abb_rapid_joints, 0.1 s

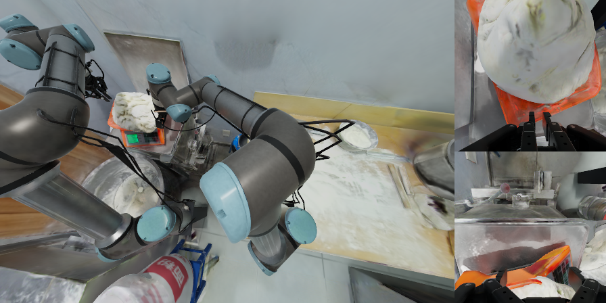R joints 127 -58 77 -125 -75 -41, 485 352 197, 6 37 -93, -99 17 0, 88. L joints 115 -56 57 -86 -96 -48, 592 665 251, -4 -13 -99, -96 28 1, 15. Camera 61 0 770, 39 1 -92, 1 -100 -1
T_ROB_R: MoveAbsJ [127.2,-58.5,77.1,-125.1,-75.1,-40.6], vmax, fine, tool0;
T_ROB_R: g_MoveTo 87.6;
T_ROB_L: MoveAbsJ [115.1,-55.9,57.3,-85.8,-95.9,-47.9], vmax, fine, tool0;
T_ROB_L: g_MoveTo 15.2;

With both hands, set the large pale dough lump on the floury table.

T_ROB_R: MoveAbsJ [127.9,-56.5,77.2,-127.2,-75.4,-39.5], vmax, fine, tool0;
T_ROB_L: MoveAbsJ [114.8,-56.2,61.2,-89.5,-95.9,-47.7], vmax, fine, tool0;
T_ROB_L: g_MoveTo 0.0;
